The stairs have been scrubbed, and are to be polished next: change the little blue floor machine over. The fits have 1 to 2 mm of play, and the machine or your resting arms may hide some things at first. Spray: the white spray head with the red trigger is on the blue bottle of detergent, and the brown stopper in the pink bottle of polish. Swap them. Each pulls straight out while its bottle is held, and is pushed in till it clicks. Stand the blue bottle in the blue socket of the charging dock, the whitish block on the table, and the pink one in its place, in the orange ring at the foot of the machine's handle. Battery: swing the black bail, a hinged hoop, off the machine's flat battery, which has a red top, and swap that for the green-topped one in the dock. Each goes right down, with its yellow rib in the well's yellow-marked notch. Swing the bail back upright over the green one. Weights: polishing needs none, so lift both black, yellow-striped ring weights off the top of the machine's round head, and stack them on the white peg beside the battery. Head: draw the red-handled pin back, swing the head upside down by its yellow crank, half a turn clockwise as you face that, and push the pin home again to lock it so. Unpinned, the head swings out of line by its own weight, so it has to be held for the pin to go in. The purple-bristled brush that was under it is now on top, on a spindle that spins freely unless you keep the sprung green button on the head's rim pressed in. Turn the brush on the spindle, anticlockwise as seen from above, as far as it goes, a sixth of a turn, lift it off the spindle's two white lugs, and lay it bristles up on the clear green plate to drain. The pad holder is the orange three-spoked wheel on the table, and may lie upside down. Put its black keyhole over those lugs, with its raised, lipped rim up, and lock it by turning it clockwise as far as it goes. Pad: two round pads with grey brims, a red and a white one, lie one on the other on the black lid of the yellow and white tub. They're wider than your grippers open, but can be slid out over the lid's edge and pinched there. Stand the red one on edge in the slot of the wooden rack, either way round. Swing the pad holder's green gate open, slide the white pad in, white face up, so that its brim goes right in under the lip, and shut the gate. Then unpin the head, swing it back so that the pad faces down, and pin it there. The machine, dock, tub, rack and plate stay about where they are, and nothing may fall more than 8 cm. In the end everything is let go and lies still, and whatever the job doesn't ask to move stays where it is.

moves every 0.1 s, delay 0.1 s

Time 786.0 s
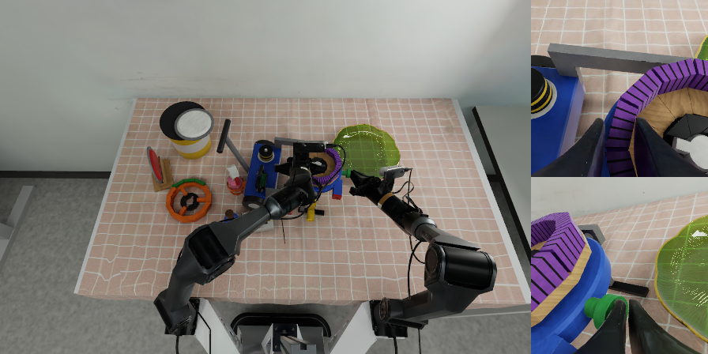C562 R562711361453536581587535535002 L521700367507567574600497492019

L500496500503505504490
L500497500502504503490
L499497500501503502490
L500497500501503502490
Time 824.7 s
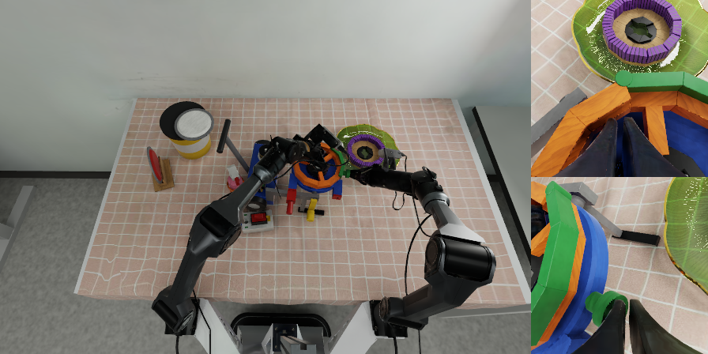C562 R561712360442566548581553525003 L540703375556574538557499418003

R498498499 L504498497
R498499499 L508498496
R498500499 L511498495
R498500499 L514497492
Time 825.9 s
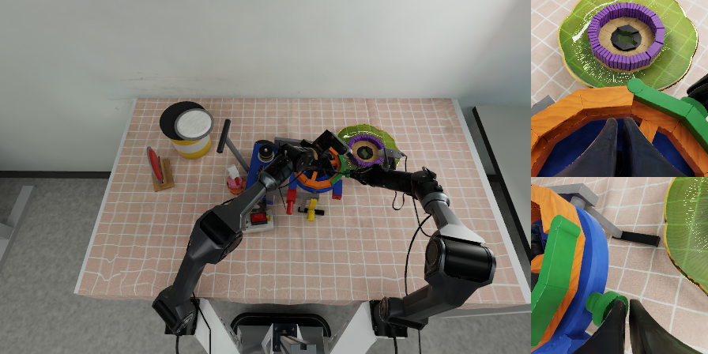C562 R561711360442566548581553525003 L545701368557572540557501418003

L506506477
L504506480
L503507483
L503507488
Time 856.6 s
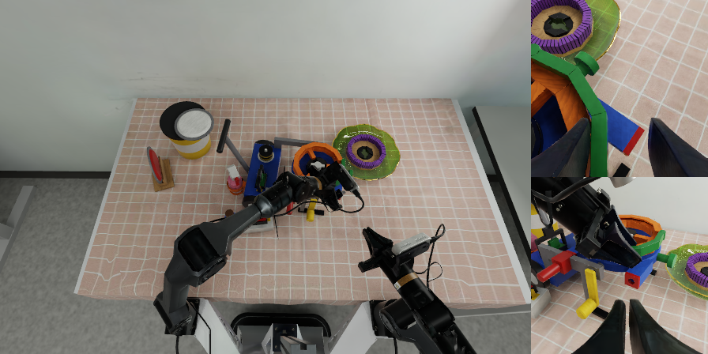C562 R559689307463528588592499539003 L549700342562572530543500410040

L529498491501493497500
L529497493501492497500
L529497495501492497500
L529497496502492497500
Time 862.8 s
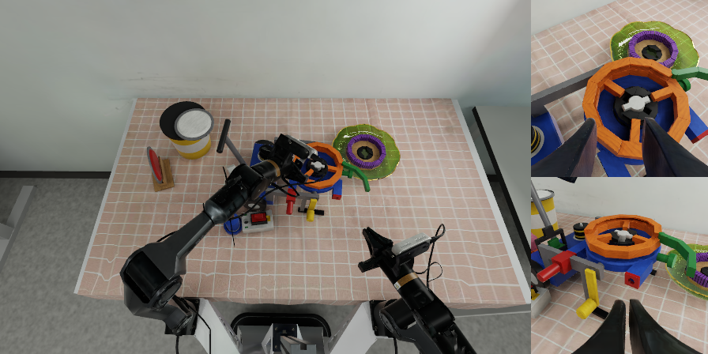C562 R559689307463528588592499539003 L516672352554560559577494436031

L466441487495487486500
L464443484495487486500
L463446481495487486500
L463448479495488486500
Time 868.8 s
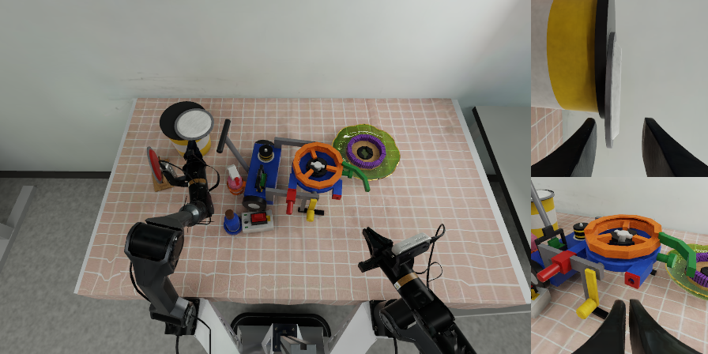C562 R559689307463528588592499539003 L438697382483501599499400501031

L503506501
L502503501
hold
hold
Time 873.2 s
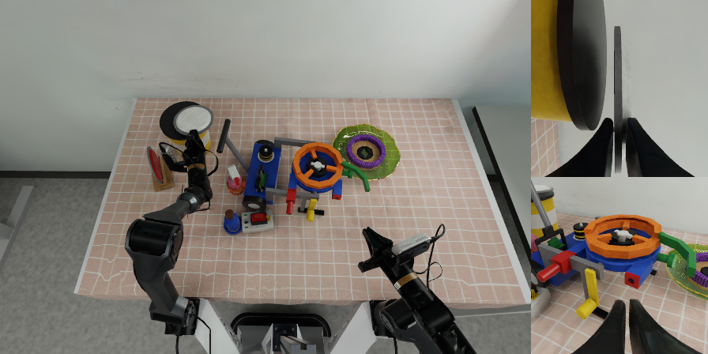C562 R559689307463528588592499539003 L438693391485503599501400504008

L499497500
L499498500
hold
hold
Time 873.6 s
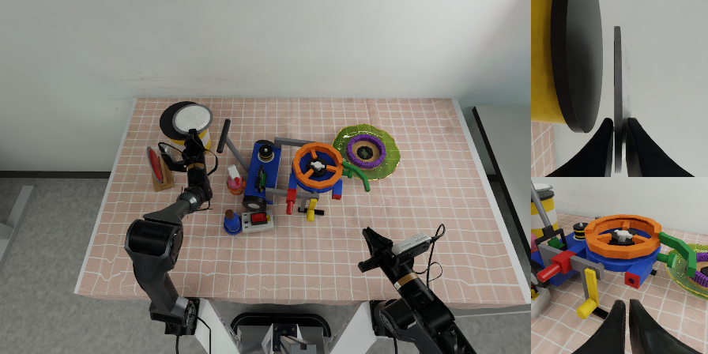C562 R559689307463528588592499539003 L437692391485502599500400502008

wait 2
L500494495500499501493
L501487491
L502473479500498502494
L503466469498498503494
L506464459497499503494
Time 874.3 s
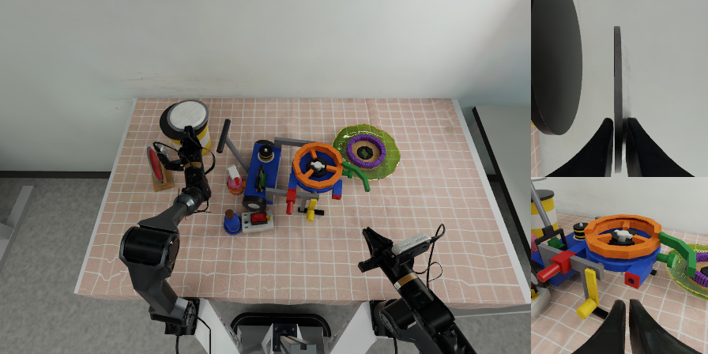C562 R559689307463528588592499539003 L436683388482498598500400498008

L506465453496500502494
L509470449495502502494
L511474447495504501494
L518484454495507501494
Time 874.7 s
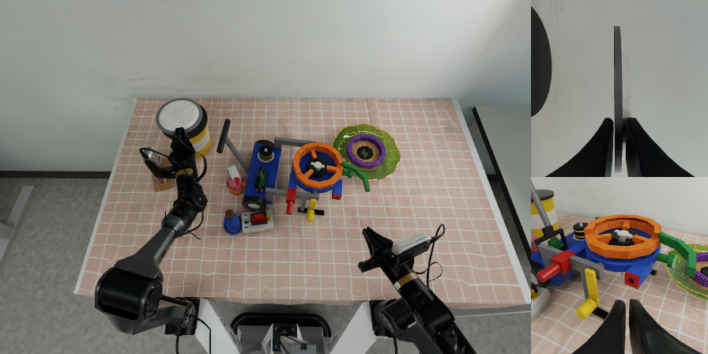C562 R559689307463528588592499539003 L436666372480497598501400497008

L525491462495509501494
L525499473495509501494
L532504479495511502494
L539506482496513502494
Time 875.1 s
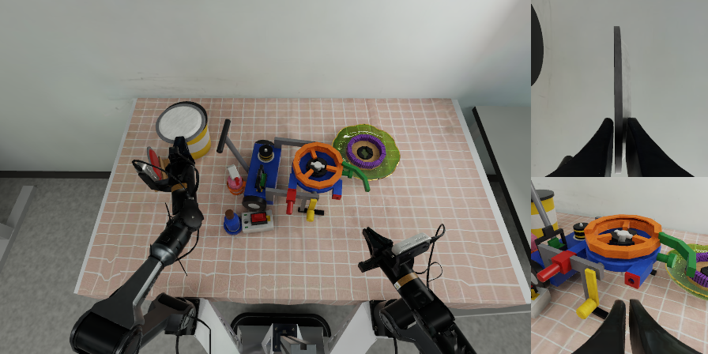C562 R559689307463528588592499539003 L442658359487497599499400497008

L541508485496513502494
L543509487497513502494
L545509487497513503494
L546509486498513503494
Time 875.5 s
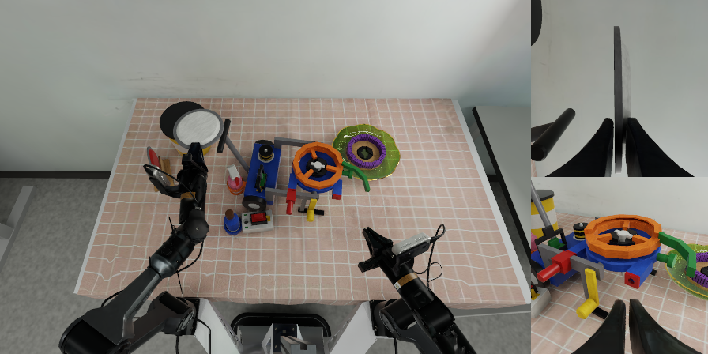C562 R559689307463528588592499539003 L454658353500498600498400498008

L533508490498509503494
L532508488498509503494
L535508485498511503494
L541507482498513503494
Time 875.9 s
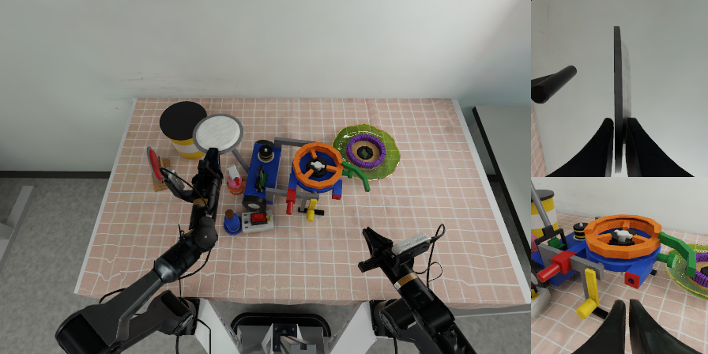C562 R559689307463528588592499539003 L466658349511498599498400498007

L531508487498510503494
L531508485499509503494
L534508481499510503494
L540508476499512504494
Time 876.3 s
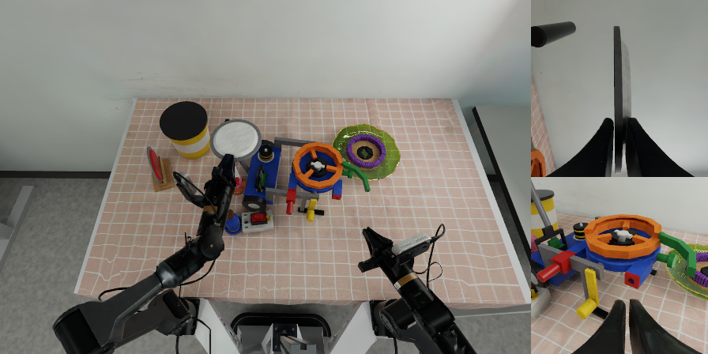C562 R559689307463528588592499539003 L476658344522498597497400498007

L529509483498510504494
L528509481498510504494
L531508476499511504494
L538509471499513504494
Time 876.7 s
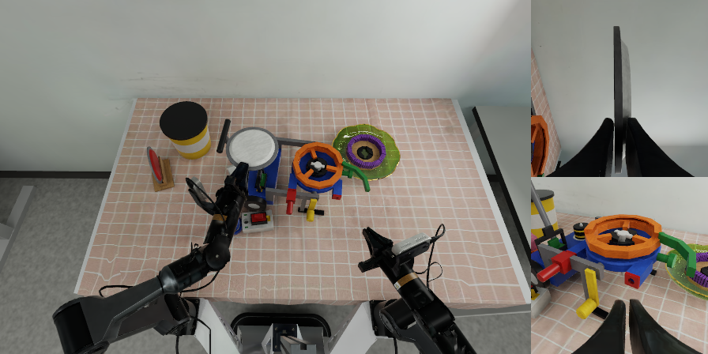C562 R559689307463528588592499539003 L485658337533498595498400499007

L527509478499510504494
L527510478499510504494
L531511476499511504494
L533511474499511504494
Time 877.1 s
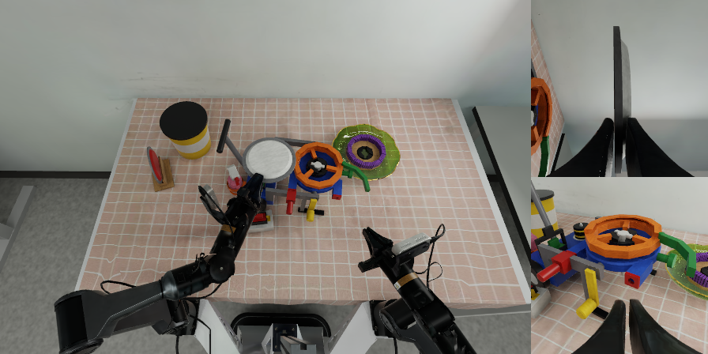C562 R559689307463528588592499539003 L494658329543498590498400499007

L538515480500510505494
L543520486501508506494
L537518491501506505494
L536519499502505503494
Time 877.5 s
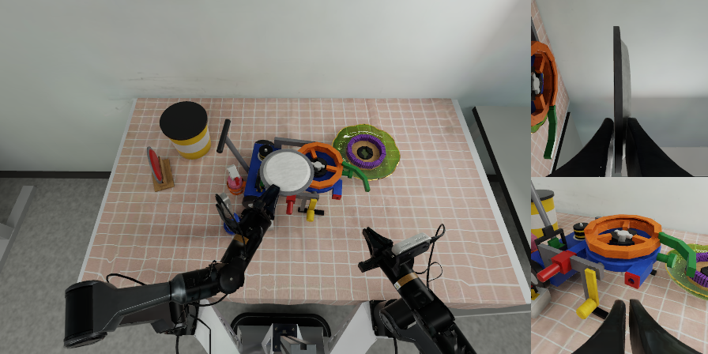C562 R559689307463528588592499539003 L504662323551500586500400500007

L537521507502504502494
L538524510502503502494
L536528513501503503494
L533531516501503503494
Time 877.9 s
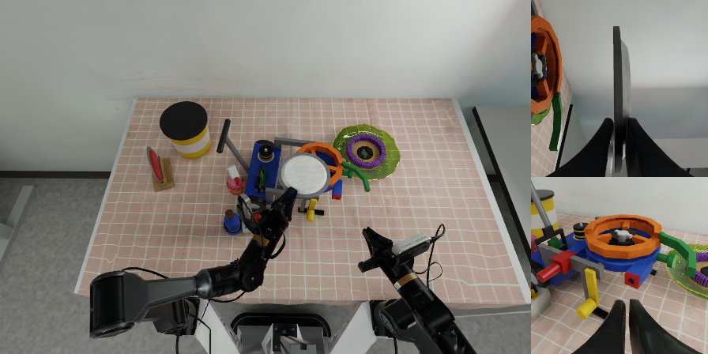C562 R559689307463528588592499539003 L515668325553499585501400499007

L532533518501503502494
L524525512501503502494
L522525510500503502494
L521526510500503501494
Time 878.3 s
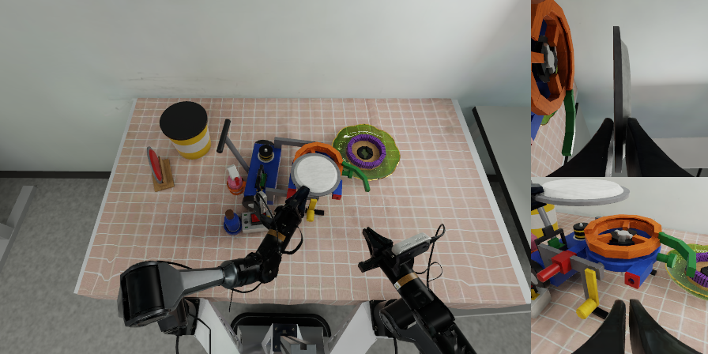C562 R559689307463528588592499539003 L523676330554500584502400498007

L520528511499503501494
L518527509499503502494
L515523507499503502494
L513519505500503502494
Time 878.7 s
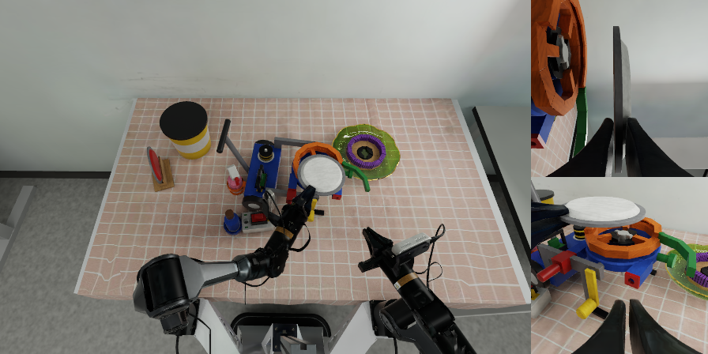C562 R559689307463528588592499539003 L529684334556501583501400500007

L510517504500502502494
L509515503
L508514502499502502494
L508514502499502502494
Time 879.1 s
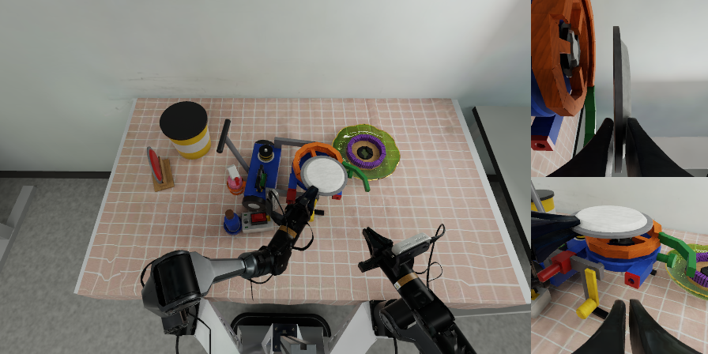C562 R559689307463528588592499539003 L531687335556501583501400500007

L508515502499502502494
L508515502499502502494
L506512501500502502494
L504509500
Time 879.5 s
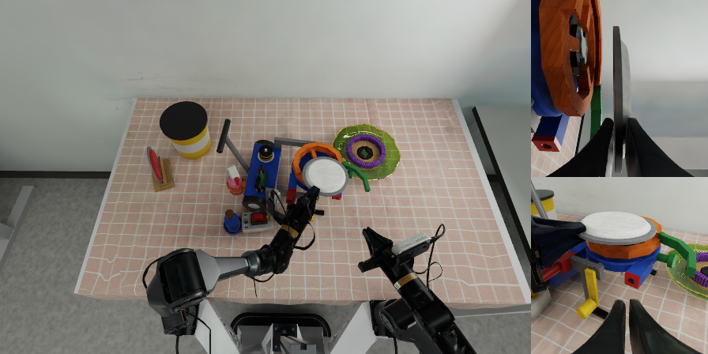C562 R559689307463528588592499539003 L532690336557502582501400501007

L503507499
L503507499
L503508499500501503494
L503509499500501503494
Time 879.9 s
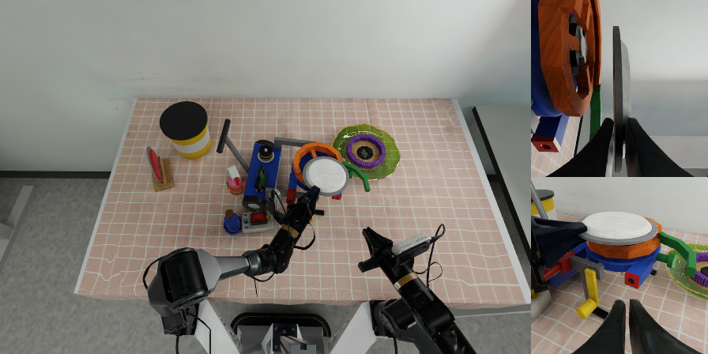C562 R559689307463528588592499539003 L532690336557501582501400501007

L503507499
L502504499
L501502499
hold
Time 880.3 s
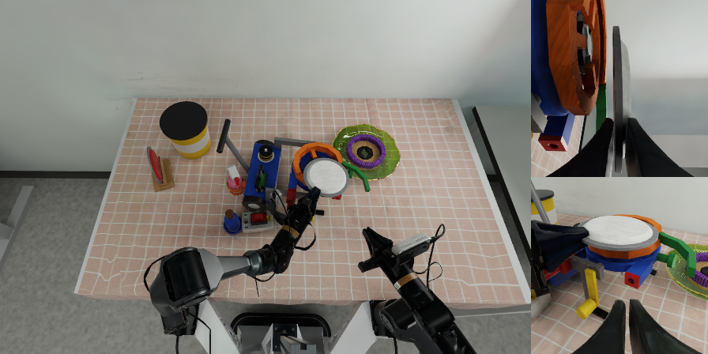C562 R559689307463528588592499539003 L533691336558502582502400501007

hold
R497499500501498499500 L500505501
R494499501502496497500 L499509502
R487498503505492493500 L499513502501501499494
R481496504508489490500 L498515502
R477495505512487487500 L498514501
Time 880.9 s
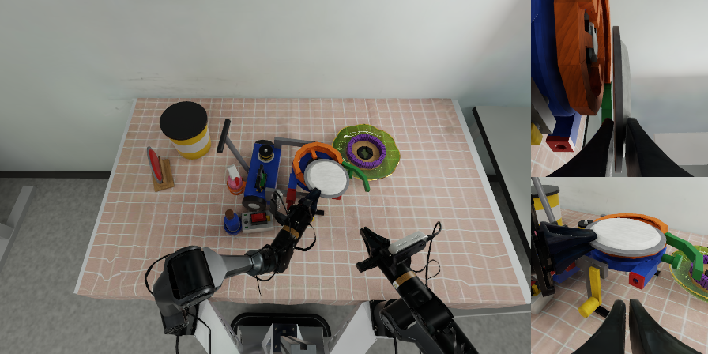C562 R556689308460529587590495543003 L533694336559501581503400499007

R475495506514486485500 L498511500
R476496506515486485500 L498506500
R477498506515487484500 L498503501
R479499507516489484500 L498501500
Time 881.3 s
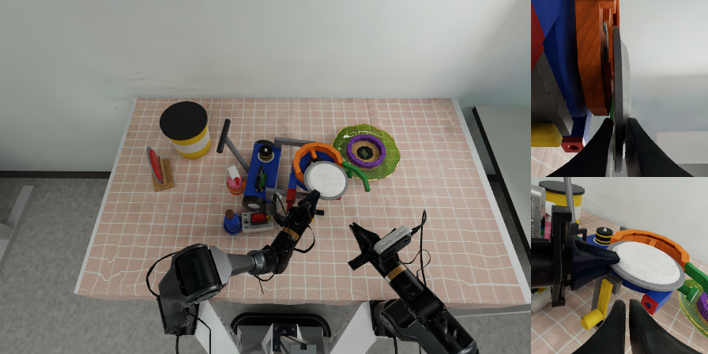C562 R549687310452524584581475553003 L533697336559501581503400499007

R480499508516490484500 L497501500
R483500509517492484500 L497501500499499499514
R485500510518494484500 L497501500499499499514
R489501511518496483500 L498504501496500501510
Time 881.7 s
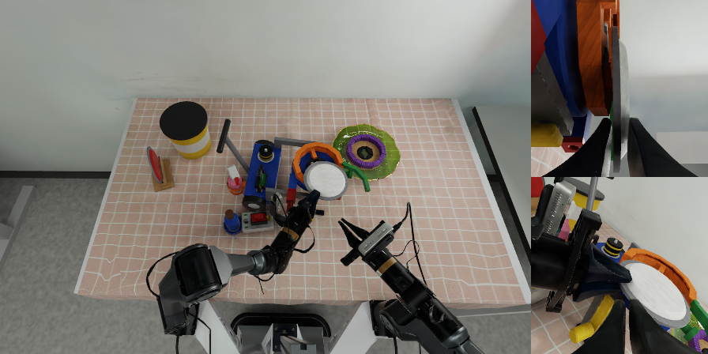C562 R543687313446519582567451556003 L533697336559501581503400499015

R492501512517499484500 L499507502492500503500
R494502512517501483500 L499506502492500503500
R497504513517502483500 L499502501495499502500
R501505514517504482500 L498498499
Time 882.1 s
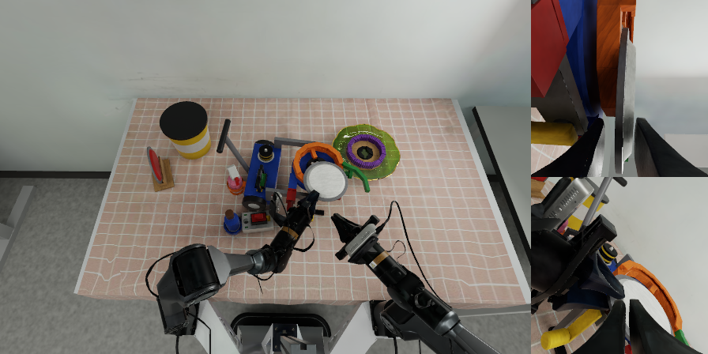C562 R539687318445515582553430548003 L533700336559507580506400505020

R503505514516504483500 L498496497
R504505513515504482500 L495496491
R505506513514505482500 L492497486
R506507512514505481500 L492498484
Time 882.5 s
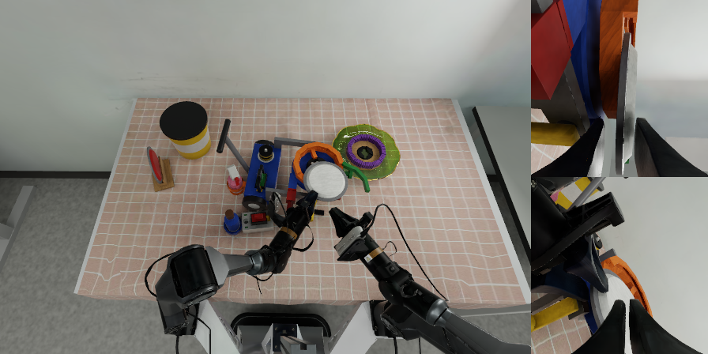C562 R539688323451511586538414533003 L532700336558508581506400506020

R508507512513506481500 L493497487
R509507511512506481500 L495496491
R510507510512507481500 L497496495
R511509510511507481500 L499493497
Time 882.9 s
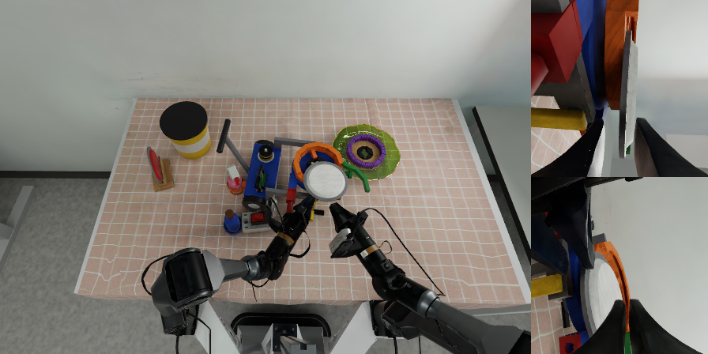C562 R541690327457509590519404519003 L529700332558508581506400506020

R512509509511507481500 L499490497
R510515508508506485500 L499481497
R508518506506504489500 L500474496
R506518504504503495500 L500469494499503504500
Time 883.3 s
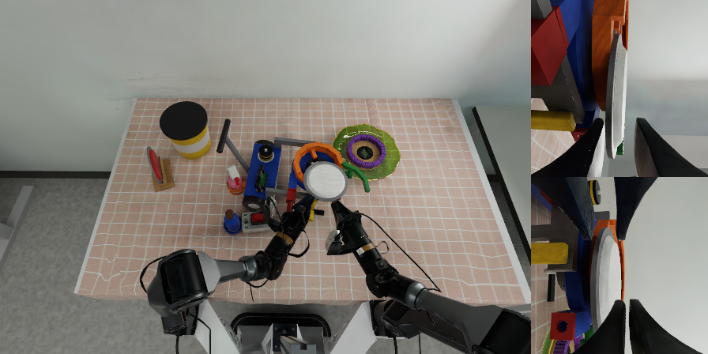C562 R544695330465509593500400510003 L528696332557507582505400505020

R503515502502501498500 L500467493500505507500
R502507500 L498468490502508512500
R503503499 L495469488504510515500
R504501499 L495471486505512517500
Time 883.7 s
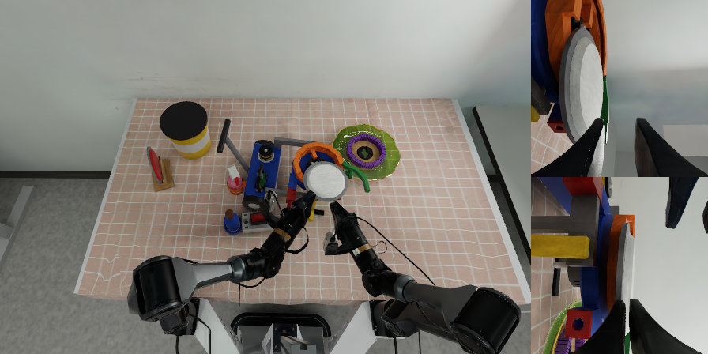C562 R544699331466509594496400508003 L528686330562511578514401503020

R504501499 L496472485507514517500
R504501499 L500475485508515517520
R504501499 L504477486509516516520
R503501499 L509480490511516516510
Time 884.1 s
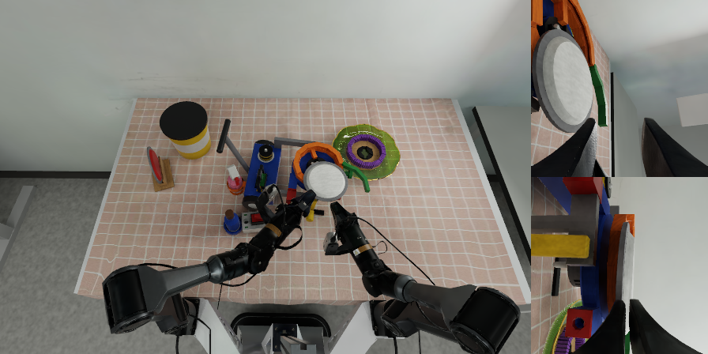C562 R544700331466508594496400508003 L526678326570517570531405492034

L511482493511516516500
L511485496512515517500
L510487498512514517500
L506490500512512518500
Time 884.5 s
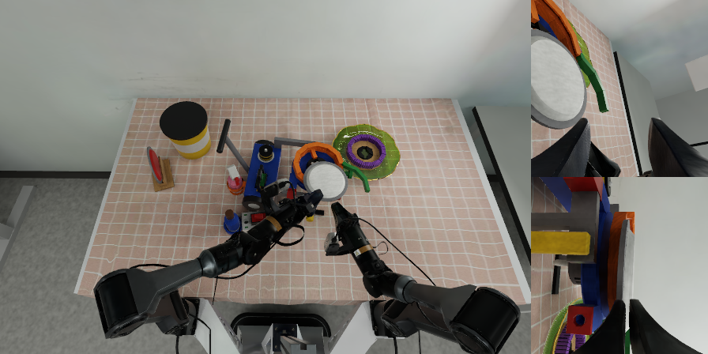C562 R545700331466508594497400507003 L528674324577522560545414475040

L503492502512511519500
L499495505511510520500
L496496507511509520500
L492499509511508521500
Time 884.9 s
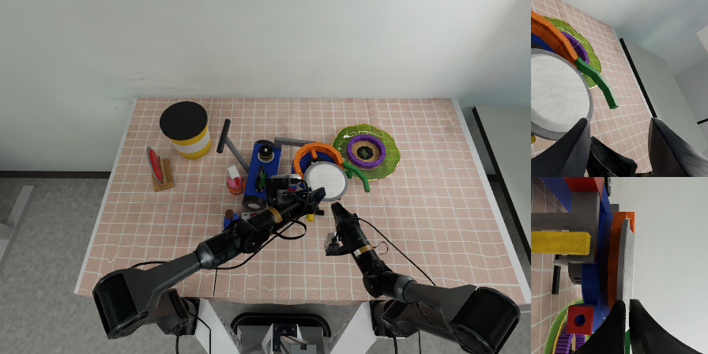C562 R545700331466508594497400507003 L529672326578531554557429459040

L490501511511507522500
L489503514510506522500
L488505517509504522500
L490508522509504522500
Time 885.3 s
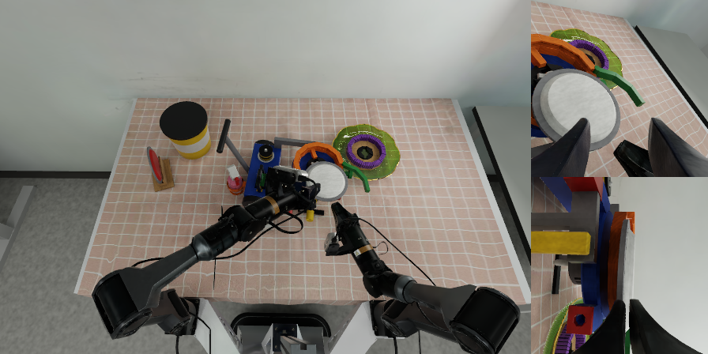C562 R545700331466508594497400507003 L525673331574541553567450445040

L492509525509504522500
L495512529509505523500
L497513529508505521500
L499510521505504516500
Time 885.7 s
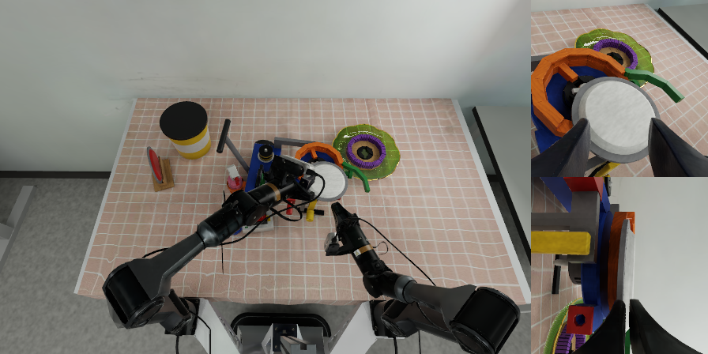C562 R545700331466508594497400507003 L522676341564553555574476437040

L499509517504503513500
L499507515504503511500
L498506515503503511500
L498506514503503510500
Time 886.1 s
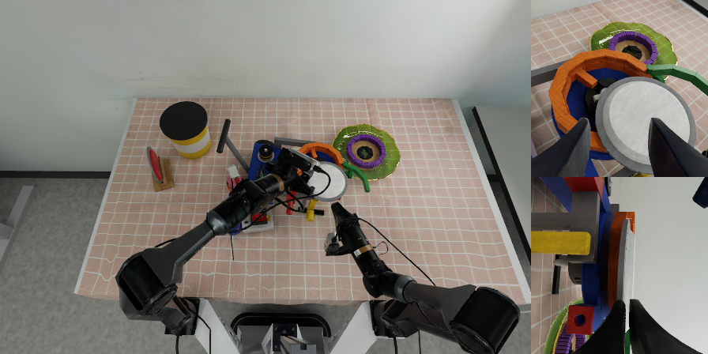C562 R545700331466508594497400507003 L522679346559558556574487434040

L498505511502502508500
L498504509502502506500
L498503508501502506500
L499503507501502506500
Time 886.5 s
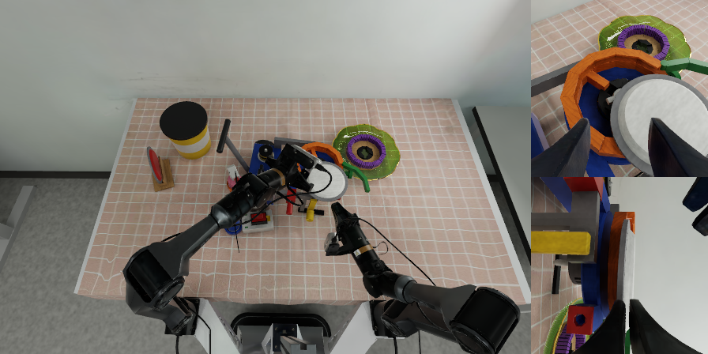C562 R545700331466508594497400507003 L521681350556561557574495432040

L499503507501502506500
L499502505501501504500
L499501503
hold
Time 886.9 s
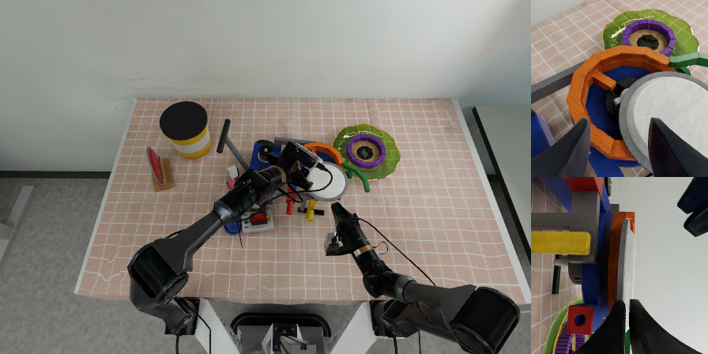C562 R545700331466508594497400507003 L521683352554562557572500431040

hold
hold
hold
hold
hold
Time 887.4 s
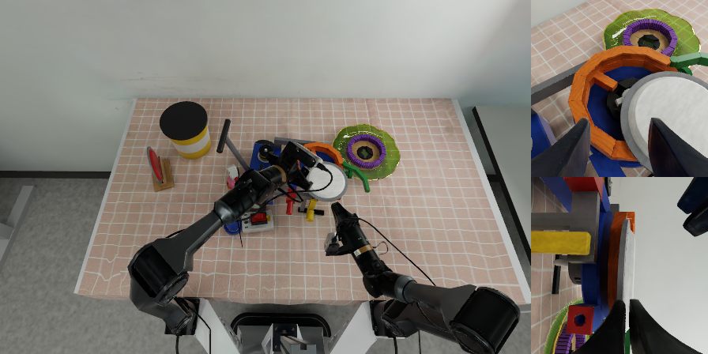C562 R545700331466508594497400507003 L521682353554563557572501431040

hold
hold
hold
R500500501
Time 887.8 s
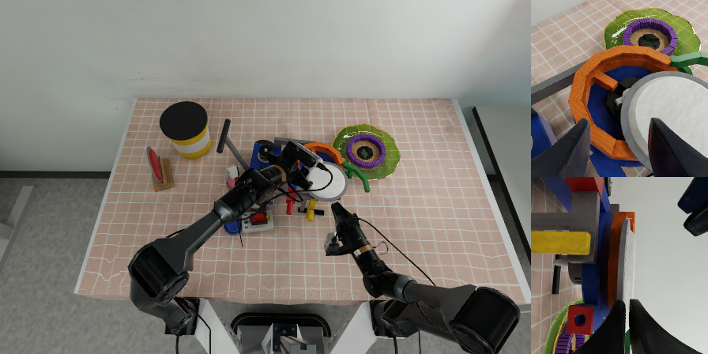C562 R545700331466508594496400507003 L521682353553563557572501431040

R500501502
R500502505
R499502507
R498501507
R498499506
